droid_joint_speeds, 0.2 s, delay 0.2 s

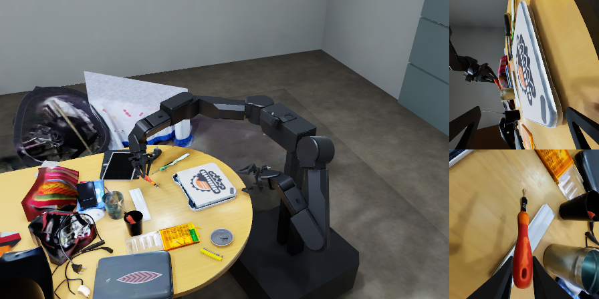R joints -93 34 95 -51 20 58 -54, 716 -232 118, 13 60 -79, 76 46 47, 21. L joints 19 -30 -62 148 -39 -46 -43, 335 -17 75, 61 -74 -28, -18 21 -96, 98. Torso joints 140. Base. Camera 1182 1220 1272, -43 -70 -56, -85 52 0

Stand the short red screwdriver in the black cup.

[-0.15, 0.08, -0.05, -0.39, 0.21, -0.31, 0.24, 1.00, 0.00, 0.00, 0.00, 0.00, 0.00, 0.00, 0.00, 0.00, 0.000, 0.000, 0.000, 0.00]
